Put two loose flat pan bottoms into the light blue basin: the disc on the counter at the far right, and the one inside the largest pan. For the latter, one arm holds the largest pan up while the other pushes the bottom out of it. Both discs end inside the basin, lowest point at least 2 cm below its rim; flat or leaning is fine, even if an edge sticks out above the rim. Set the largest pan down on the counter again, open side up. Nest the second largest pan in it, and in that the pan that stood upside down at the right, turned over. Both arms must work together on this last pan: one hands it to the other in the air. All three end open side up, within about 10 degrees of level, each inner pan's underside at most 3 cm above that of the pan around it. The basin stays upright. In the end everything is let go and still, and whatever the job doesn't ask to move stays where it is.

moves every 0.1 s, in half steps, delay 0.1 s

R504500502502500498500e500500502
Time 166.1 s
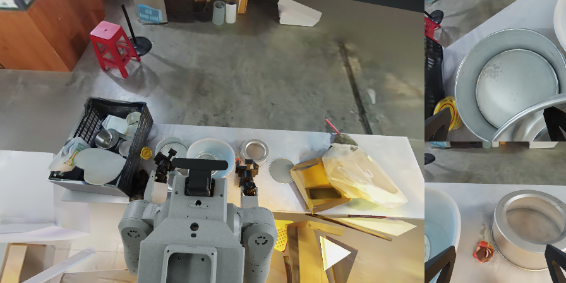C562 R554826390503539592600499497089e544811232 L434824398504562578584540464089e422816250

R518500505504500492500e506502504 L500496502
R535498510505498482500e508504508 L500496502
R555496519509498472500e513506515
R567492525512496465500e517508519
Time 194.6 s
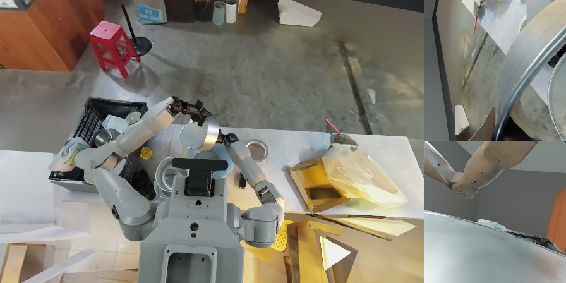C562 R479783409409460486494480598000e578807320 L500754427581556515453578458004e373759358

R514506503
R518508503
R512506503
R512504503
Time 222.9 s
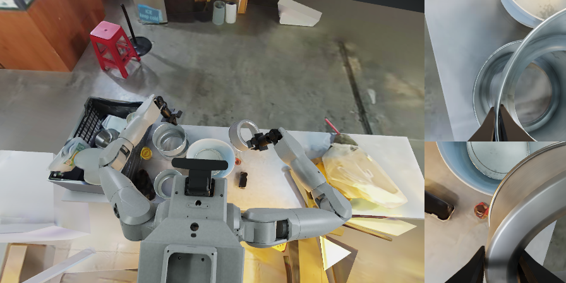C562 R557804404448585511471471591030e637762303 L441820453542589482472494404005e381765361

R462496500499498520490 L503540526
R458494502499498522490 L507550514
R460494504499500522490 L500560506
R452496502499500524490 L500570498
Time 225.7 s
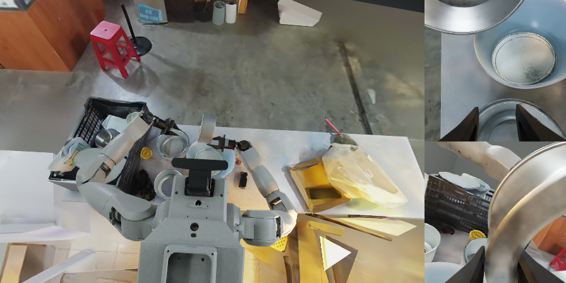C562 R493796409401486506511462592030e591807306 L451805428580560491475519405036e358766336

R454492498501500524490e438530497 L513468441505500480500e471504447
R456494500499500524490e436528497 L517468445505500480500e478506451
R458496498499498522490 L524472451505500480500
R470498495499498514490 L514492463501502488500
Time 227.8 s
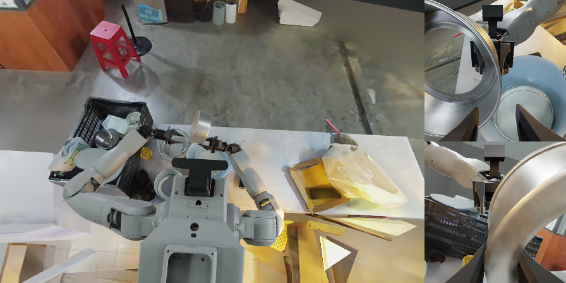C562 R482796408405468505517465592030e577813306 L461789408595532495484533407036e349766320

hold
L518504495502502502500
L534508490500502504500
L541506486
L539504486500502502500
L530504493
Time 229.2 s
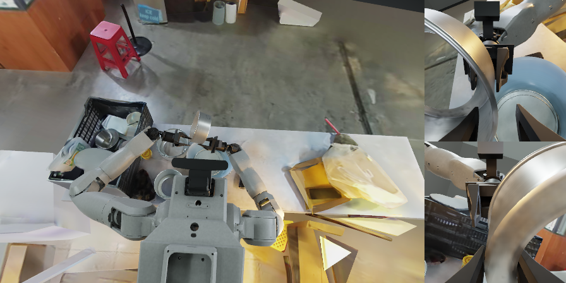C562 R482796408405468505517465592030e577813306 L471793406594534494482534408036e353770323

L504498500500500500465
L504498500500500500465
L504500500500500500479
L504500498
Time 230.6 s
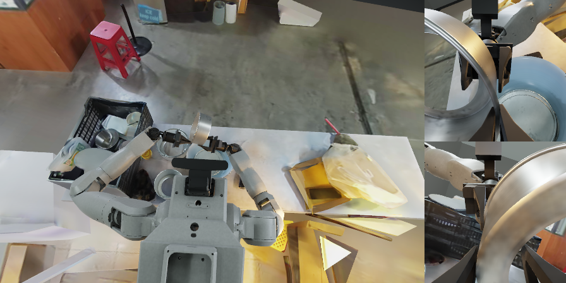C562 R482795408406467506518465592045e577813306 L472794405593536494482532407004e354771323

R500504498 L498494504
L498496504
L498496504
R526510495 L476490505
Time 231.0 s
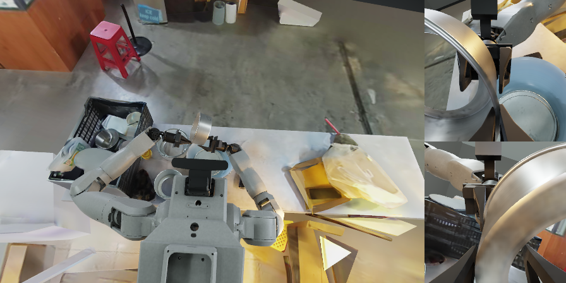C562 R482795408406467506518465592046e578813306 L472794405593535494482533407004e353770323

R554522491 L454484506
R572516489498500492523 L440498511501500514497
R573512480495502482523 L435514513503498526497
R562492467495500472513 L443524515506500534497
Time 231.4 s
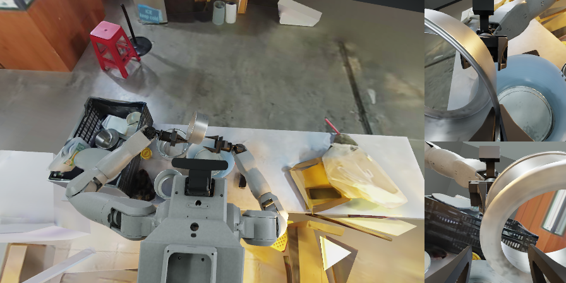C562 R491796407405469505517465592062e584811304 L465792406592539494480533408004e351767322

R558474463496500466500 L447526513506500536497
R541476474499500474500e559472479 L464516510503500526497
R543476476499500474500e557470481 L466514508503498526497
R543474470495500470500 L460524506504500532497
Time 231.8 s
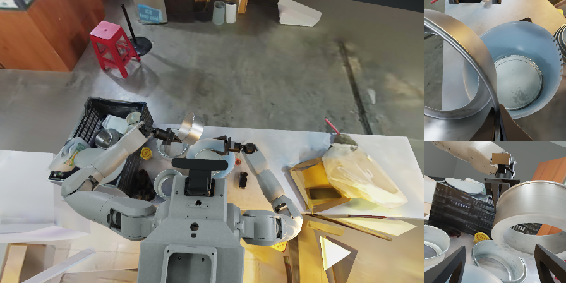C562 R502791402401488507511464593068e599805299 L456797408582557495473531409004e348762323

R532480464495498474500 L464520506505500526497
R525492487499500486500 L460518510505500528497
R508506500 L452526510506498536497
R494508496 L445528513506498542497e500492508
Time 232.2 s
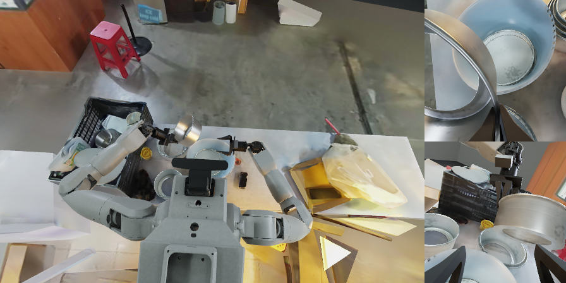C562 R508787398400501506506464593068e607799297 L449802409568573497467527410004e347759323

R496506498 L445528513506500540497e500496508
L447530513506500540497
L449528513506500540497
L451528512506498540497
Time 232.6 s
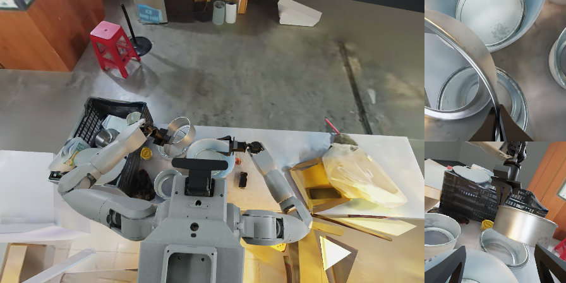C562 R507788398400501506505464593068e607799297 L437809411544590500460520411004e347758325

L451526512506498540497
L453526512506500540497
L453524514508500540497
L463536514506500534497
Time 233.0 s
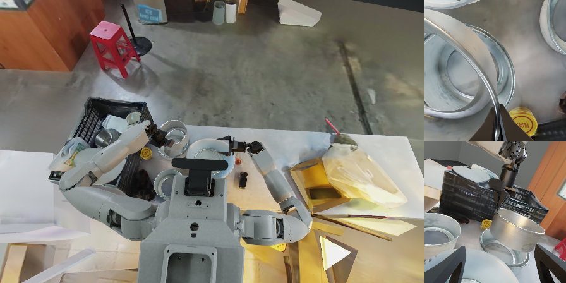C562 R507788398400501506505464593068e607800297 L427816412517599503455510411004e348757327

L468550510505500526497
L486564507503498512497
L492576500
L496570498
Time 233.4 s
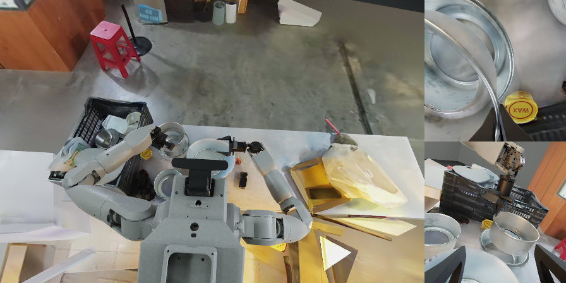C562 R507788398400501506505464593068e607800297 L422825414503600507453507412004e350759329

L496570496
L498572498
L498570500
L498564498e520536495
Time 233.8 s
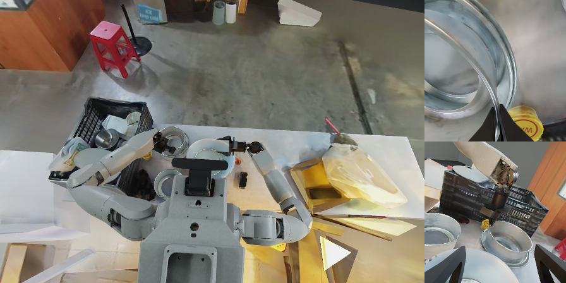C562 R507788398400501506505464593068e607800297 L422839414503600506454507411004e352764328

L500538500498500502514e514526497
L502520500498500502508
L500490504500500502506
L498470506
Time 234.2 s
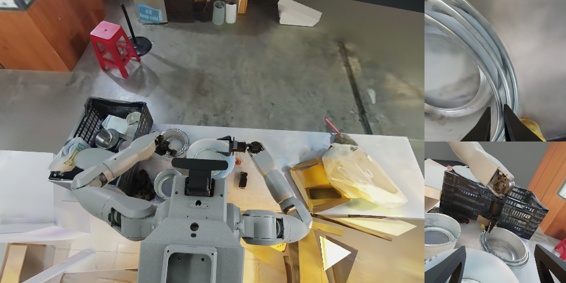C562 R507788398400501506505464593068e607800297 L422846413502600505454506412013e354768328

L496462504
L494462502
L488448499500498502538
L490432492500498502538
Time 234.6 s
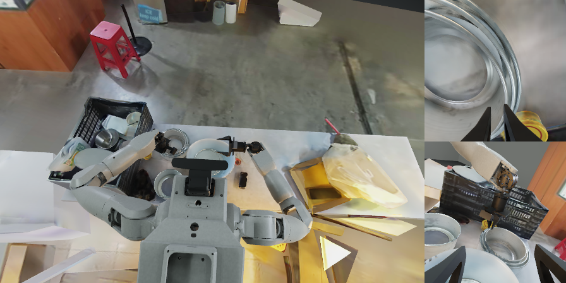C562 R507788398400501506505464593068e607800297 L424839414503600506453506412019e353766329

L492438494500498502525
L490436496502498502506
L492442492
L489446488
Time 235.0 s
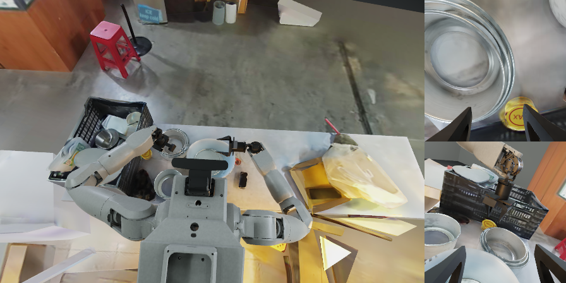C562 R507788398400501506505464593068e607800297 L424826413503600506453507412049e351761329

L490466496
L492472496
L494474494
L494474494
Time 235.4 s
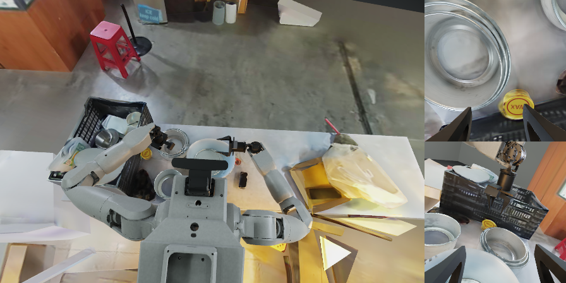C562 R507788398400501506505464593068e607800297 L423818412503600506453507412049e349758328

L492476498
L492480498
L494484496
L494486496
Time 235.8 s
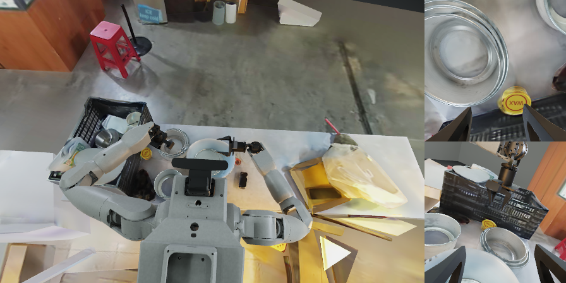C562 R507788398400501506505464593068e607800297 L423814411503600506453507412049e348756328

L494486496
L492484498e492478504
L492490498e492478504
L490492502
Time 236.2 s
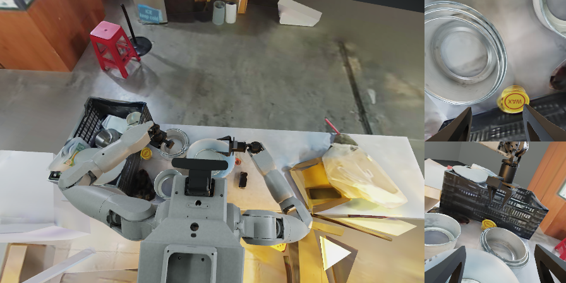C562 R507788398400501506505464593068e607800297 L423812410503600506453507412049e347755328

L492496504
L494502498
L494502498
L496502498
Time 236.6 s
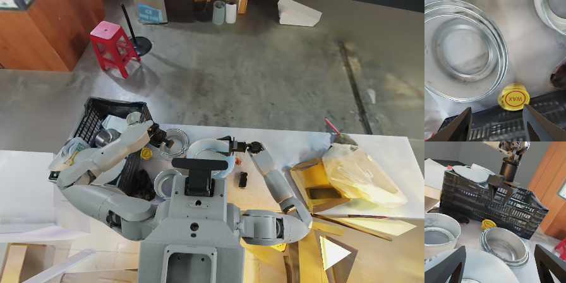C562 R507788398400501506505464593068e607800297 L423810411503600507453507412049e347753329

L496502498
hold
hold
hold
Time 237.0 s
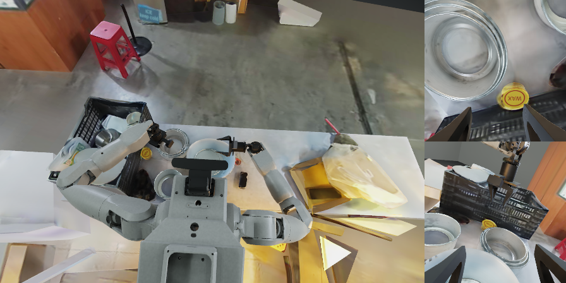C562 R507788398400501506505464593068e607800297 L422810411502600507453507412049e347753329

hold
hold
hold
hold
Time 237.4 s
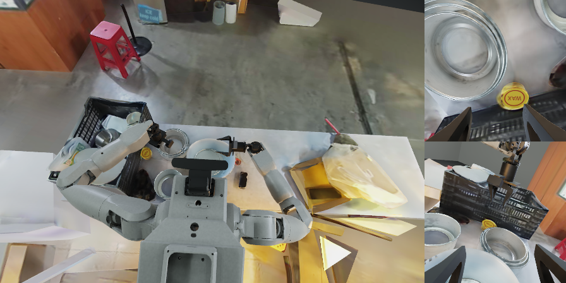C562 R507788398400501506505464593068e607800297 L422810411502600507454507412049e347753329

hold
hold
hold
hold
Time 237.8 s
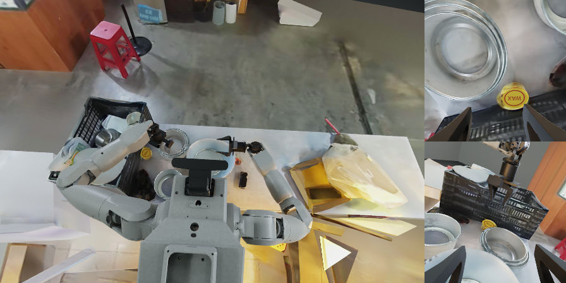C562 R507788398400501506505464593068e607800297 L422810411502600507454507412049e347753329

done
